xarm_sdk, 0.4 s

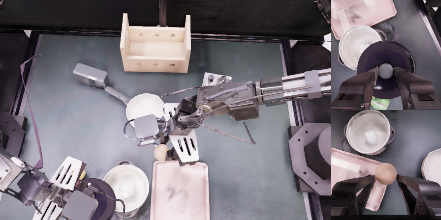R -21 -25 109, -18 36 -91, 96 28 -8, 39. L -152 150 121, -6 -39 -92, -92 37 -10, 25. Camera -248 -18 823, 43 0 -90, 3 -100 2
right.set_servo_cartesian([-20.9, -25.0, 108.9, -175.1, -23.4, 104.6])
right.set_gripper_position(615)
left.set_servo_cartesian([-152.4, 149.6, 120.7, -173.8, -22.5, -114.1])
left.set_gripper_position(398)

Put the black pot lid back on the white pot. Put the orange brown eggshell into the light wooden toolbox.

right.set_servo_cartesian([111.2, 21.7, 121.4, -179.8, -18.3, 71.3])
right.set_gripper_position(444)
left.set_servo_cartesian([-105.7, 70.5, 125.0, -180.2, -26.8, -104.5])
left.set_gripper_position(214)
